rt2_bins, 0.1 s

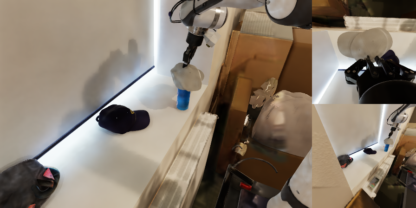R 534 -420 266, 21 1 -98, -1 100 1, 26. Camera 235 472 670, 38 -73 -57, -88 -47 0

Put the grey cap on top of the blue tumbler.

0 128 128 128 128 128 128 236
